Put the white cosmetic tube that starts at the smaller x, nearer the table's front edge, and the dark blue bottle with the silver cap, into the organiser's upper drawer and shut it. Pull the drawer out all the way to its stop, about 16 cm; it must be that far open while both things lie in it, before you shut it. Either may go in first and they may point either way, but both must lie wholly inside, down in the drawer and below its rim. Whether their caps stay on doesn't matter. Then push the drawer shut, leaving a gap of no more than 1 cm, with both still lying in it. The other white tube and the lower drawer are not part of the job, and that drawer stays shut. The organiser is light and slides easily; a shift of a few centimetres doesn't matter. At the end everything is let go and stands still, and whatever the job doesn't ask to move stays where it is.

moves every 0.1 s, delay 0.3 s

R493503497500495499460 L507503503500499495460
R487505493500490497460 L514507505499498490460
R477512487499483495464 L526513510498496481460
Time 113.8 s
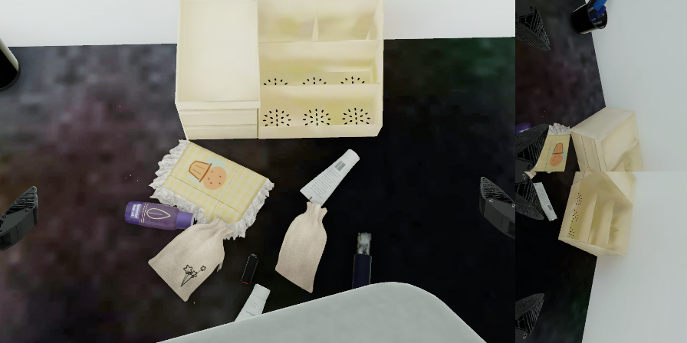C570 R583659315476558578596501529093e575651196 L419660312523558579596500472093e427651194

R469515483499476493480 L535516514498495475460
R464519479498473492494e539478479 L541518517498495470467
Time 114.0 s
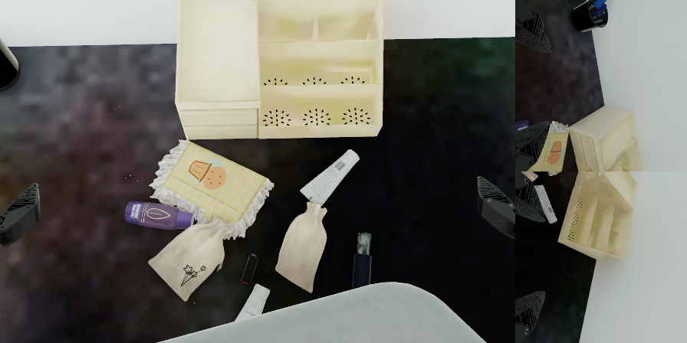C570 R580659314472557577594499534079e576650195 L421661313524557579596496473078e429652195

R462520477498471491500e544476486 L543519518498494468478
R462521476497470490500 L536522516497492469490
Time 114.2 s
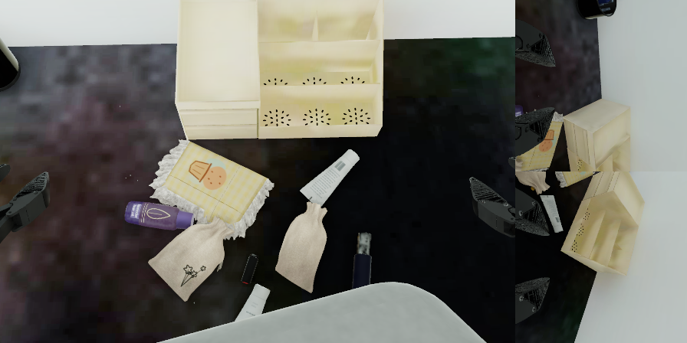C570 R575661312464558573588495548054e579648191 L427664315530554579595481476050e435654198

R461521477497470491500 L539524516496492466500
R461519478499470491500 L544528516495491463500
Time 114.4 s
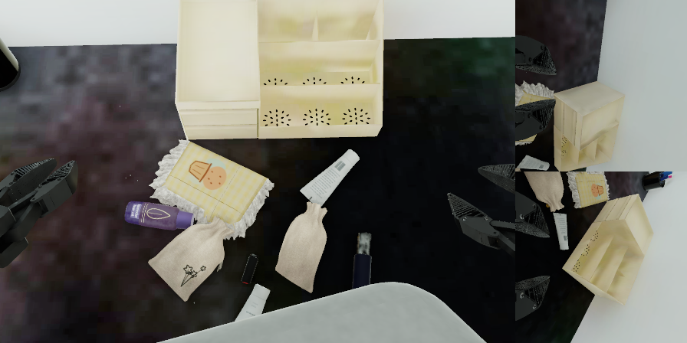C570 R567664308453561564575490565051e587644187 L437667319539547579590461479029e441655201

R461519478499470491500 L544531516494492463500e499497488
R461518478499470491500 L544533512494495467500
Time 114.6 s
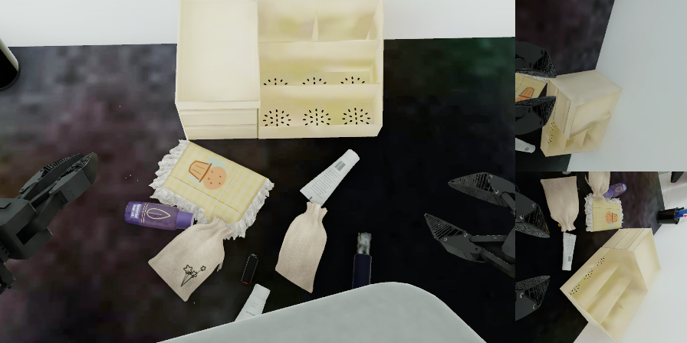C570 R558668303445566552558486580051e595640187 L444669322545540580581445482023e441654199

R461518479499470491500 L544528514495495469500
R461517479499470491500 L549526517496495468500e504502507
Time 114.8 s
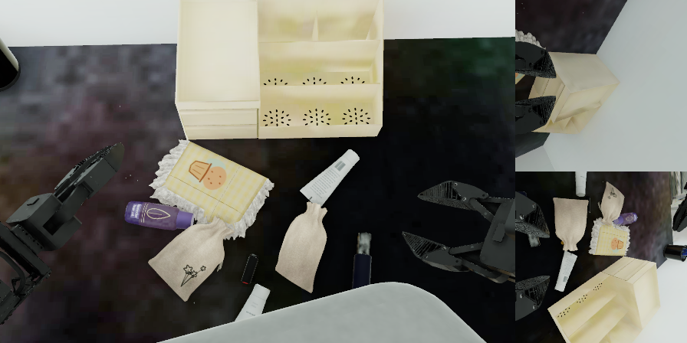C570 R550672298439570538538483591051e602637191 L453673326549528583564424488023e441654197

R461516480499470491500 L551526519496495469500e503503514
R461517481499469491500 L547523519496497475500
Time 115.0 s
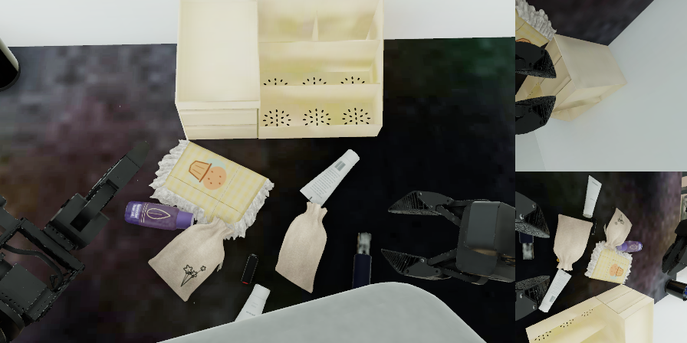C570 R542675294437574524516482597051e608635197 L461679330551519584545411493023e442654196

R461518482500469491500 L542517520497498481500
R461519484500470491500 L529508520499498489500
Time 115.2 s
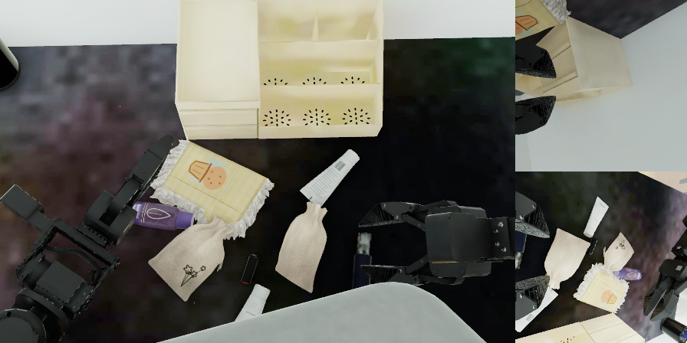C570 R534679289439578510493482598051e612634207 L470683334550508586523403497023e443654198

R461519485500470491500 L523505516
R461521486500469491500 L511500509e489501510
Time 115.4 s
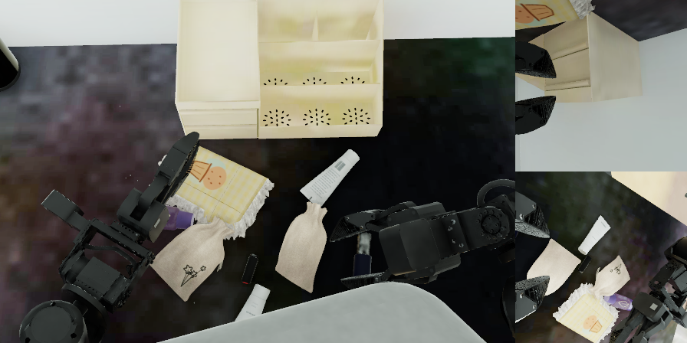C570 R526683285443582496470484594051e612635218 L479687338548502587506400499023e445655202

R462523487500469492500e465504556 L504499503e483500504
R466522490500472492500e466498553 L502503499
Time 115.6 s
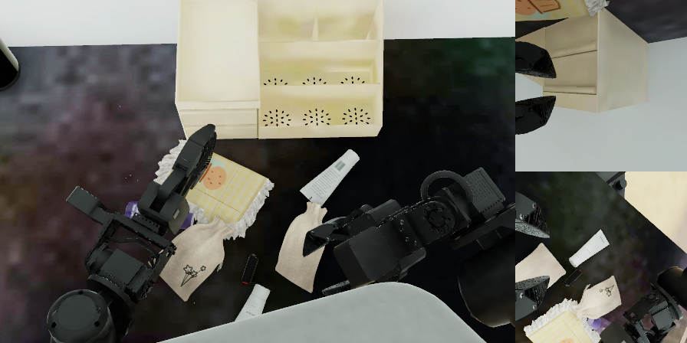C570 R518687281452586484449487585051e607638228 L484689341548500588500400500023e445656206

R472522492500475491500 L502501499
R479516495500482494500
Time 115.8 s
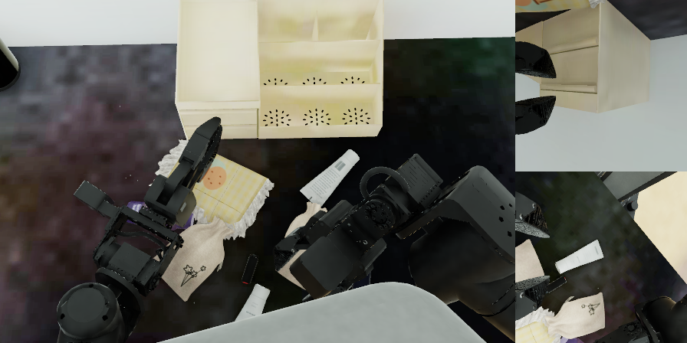C570 R510691278462589474430491571051e600640239 L486688343547499588499400500023e444656208

R487511496500488496500e484491526 Le482499503
R495506499500495498500e496490518 Le482499503
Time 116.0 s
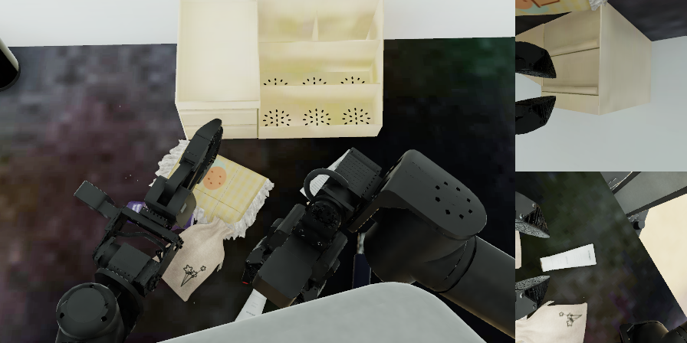C570 R504696276473590467417496556051e593640249 L486689343548500588500400500023e442656208

R500502501 L504502498
hold
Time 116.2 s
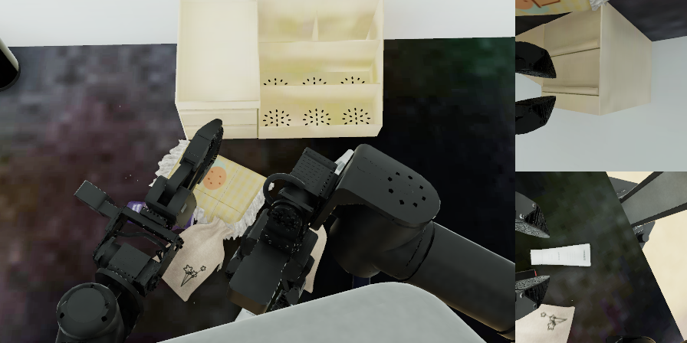C570 R500699274480591464411499546051e587640254 L486689343547500588499400500023e441656208

L498500501
hold
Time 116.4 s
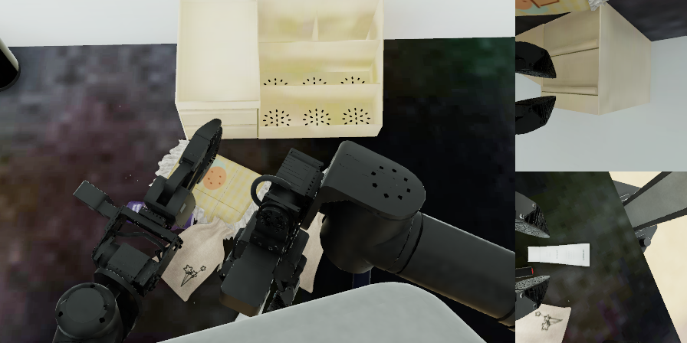C570 R499699274482591464410499543051e586638257 L486689343548500588500400500023e438656209

hold
hold
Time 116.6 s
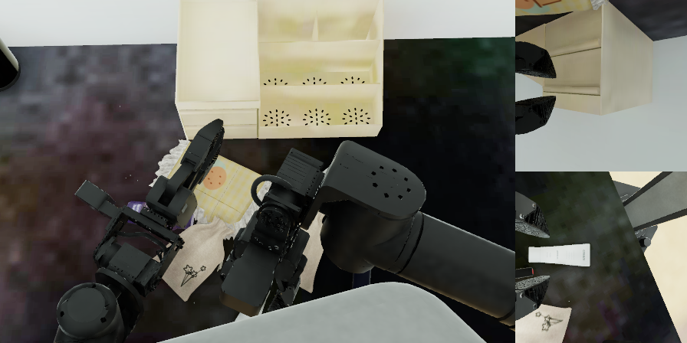C570 R499700274482591464410499543051e586638258 L486689343548500588500400500023e438656209

hold
hold
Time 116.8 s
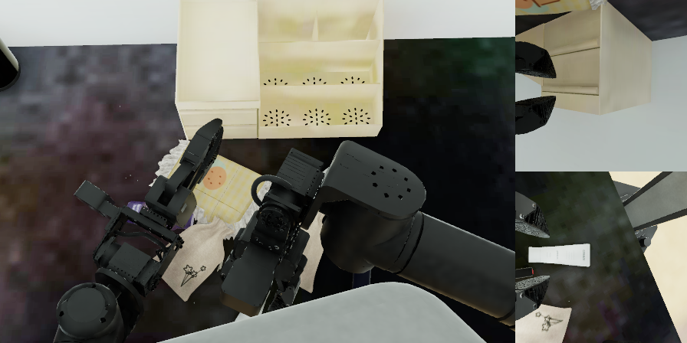C570 R499700274482591464410500543051e586638258 L486689343548500588500400500023e438656209

hold
R500511499 L500499504
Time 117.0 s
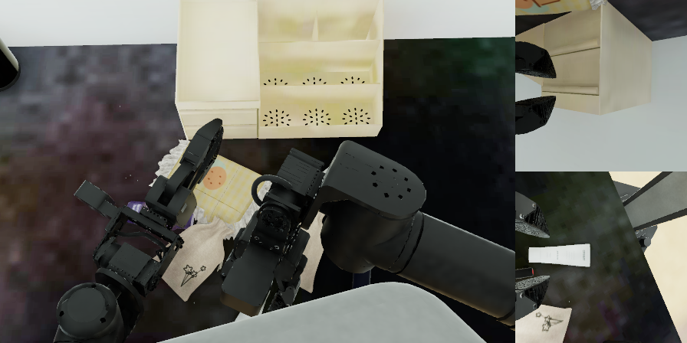C570 R499700274482591464410500543051e586638258 L486689343548500588500400500023e437656209

R500523497 L501498508
R500530494 L501498509e488499511
R499532493e498499502 L502499508e484498511
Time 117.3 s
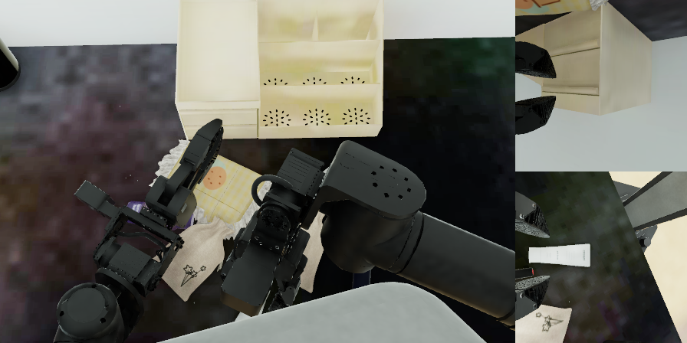C570 R499700274482591464410499543051e586638257 L486689343548500588500400500023e437656209

R499526494e499498504 L503501505
R502520496 L503500504
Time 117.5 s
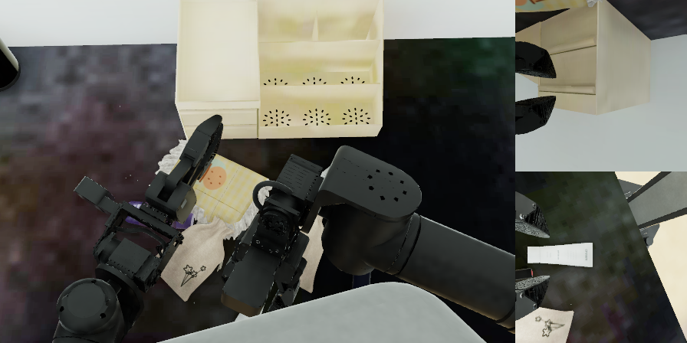C570 R499706274482592464410499544051e586638257 L486688345547500588499400500023e437656211

R500510498500500500461 L501500503500501501477
R499503498500500500461 L501500501500501501477e494499503
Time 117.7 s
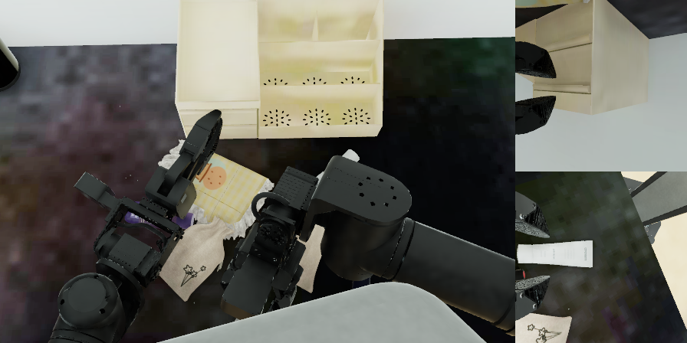C570 R498712273481591464410499544051e585639257 L486688347547500588500400500023e434655213

R499500499500499500470 L500500500500500500486
R499500499500499500479 L500501500500500500492
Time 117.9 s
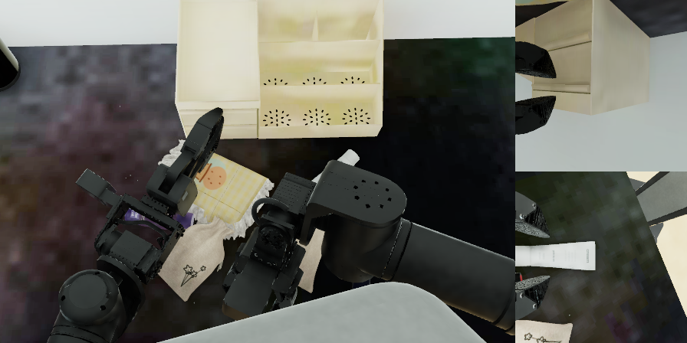C570 R499715272482591464410500544047e585638257 L486688347548500588500400500019e433655214

R499500499500500500479 L500500500500500500492
R499500499500500500479 L500500500500500500492
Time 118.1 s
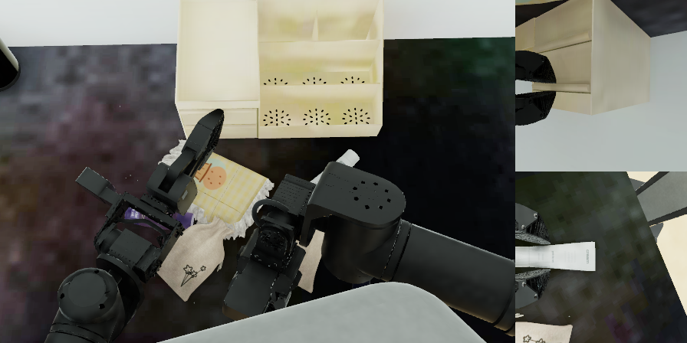C570 R499716272482591464410500544033e585639257 L486688348548500588500400500009e432655214

R500495500 L500500490
R500489500 L501501480
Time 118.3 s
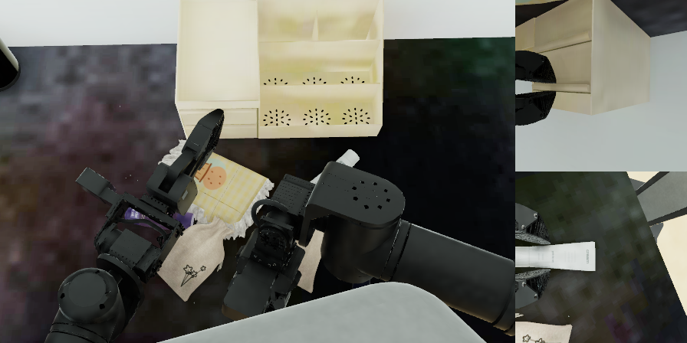C570 R499716272482591464410500544033e585639257 L486688348548500588500400500009e432655214

R500480503 L501501466
R501474505 L501500456e485493463
R501466506e509486512 L502500451e484490460
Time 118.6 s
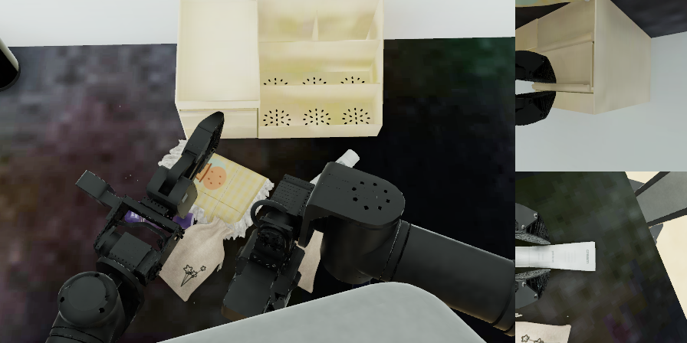C570 R499715272482591463410500543033e585638257 L487688345548500588500400500009e432655212

R501461506e510483515 L503501450
R509462508 L503500450
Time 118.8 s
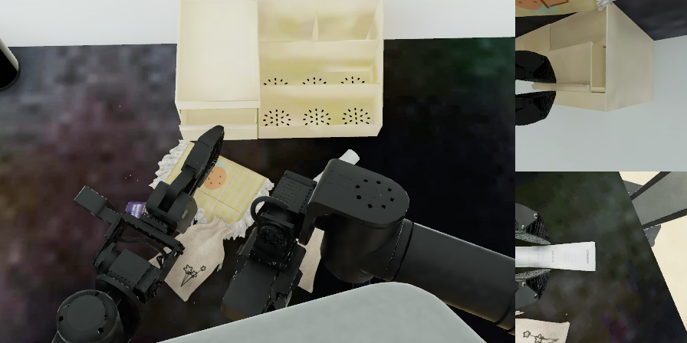C570 R499710272483591463410500543033e586638258 L487688338548500588500400500009e430654206

R515466507 L503500450
R518475508 L503500459
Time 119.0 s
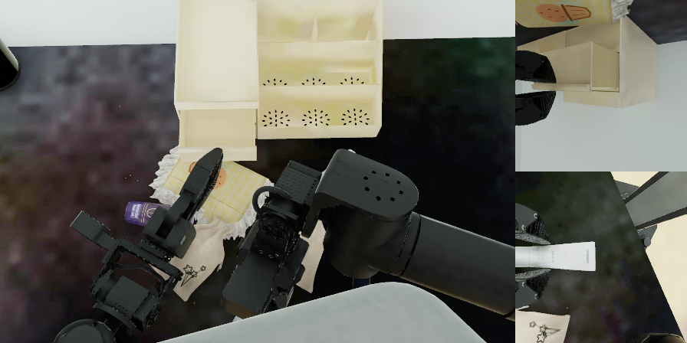C570 R499703273482591463410500544033e588635260 L486688329548500588500400500009e427652198

R518482507e520479507 L503500467
R515489505e517479509 L503500476
